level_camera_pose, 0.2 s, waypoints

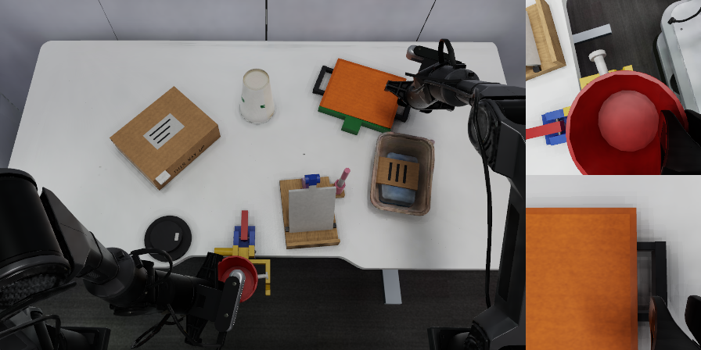R 332 794 515, 15 91 40, 93 0 -37, 21. L -66 748 73, 51 86 1, -23 14 -96, 6. Camera 857, -1 92 39, 100 1 0
R583699379515591540593500463021 L483687268551586501477514404006

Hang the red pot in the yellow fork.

R583698379515590540593500463021 L484687267552586499474514405000
